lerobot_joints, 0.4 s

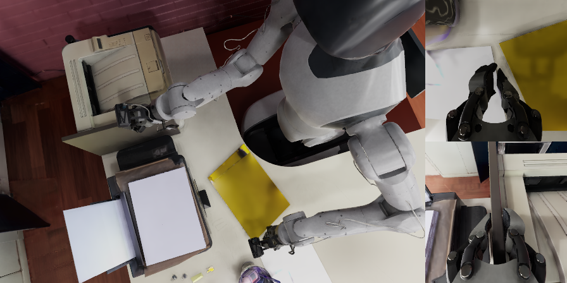R joints -51 -95 72 -89 -102 24 61, 634 -143 286, 87 -14 -47, -14 -99 4, 18. L joints 112 -49 -94 -111 59 9 -59, 287 430 28, 35 15 -92, -5 -98 -18, 0. Camera 439 215 1193, -8 -21 -98, -94 35 0
{"right_j1.pos": -50.9, "right_j2.pos": -94.9, "right_j3.pos": 71.8, "right_j4.pos": -88.8, "right_j5.pos": -102.1, "right_j6.pos": 23.9, "right_j7.pos": 60.7, "right_grip.pos": 15, "left_j1.pos": 112.1, "left_j2.pos": -48.9, "left_j3.pos": -94.4, "left_j4.pos": -111.4, "left_j5.pos": 59.1, "left_j6.pos": 8.7, "left_j7.pos": -59.1, "left_grip.pos": 0}

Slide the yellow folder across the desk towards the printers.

{"right_j1.pos": -51.1, "right_j2.pos": -94.9, "right_j3.pos": 71.9, "right_j4.pos": -88.5, "right_j5.pos": -102.0, "right_j6.pos": 23.9, "right_j7.pos": 61.0, "right_grip.pos": 0, "left_j1.pos": 111.5, "left_j2.pos": -49.3, "left_j3.pos": -93.6, "left_j4.pos": -110.5, "left_j5.pos": 59.5, "left_j6.pos": 8.6, "left_j7.pos": -58.5, "left_grip.pos": 0}
